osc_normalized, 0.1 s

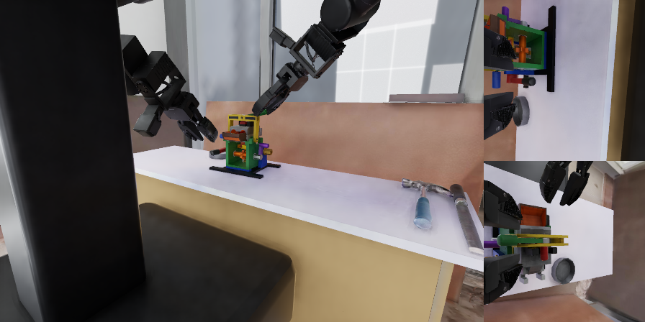R 294 -70 188, -4 71 -70, 100 5 -1, 36. L 182 54 114, 71 4 -71, -6 100 -1, 31. Camera -368 -459 231, 80 55 -25, 57 -82 0

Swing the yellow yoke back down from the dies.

[-0.003, 0.013, -0.012, 0.000, 0.000, 0.000, 0.11, 0.000, 0.000, 0.000, 0.000, 0.000, 0.000, 0.23]
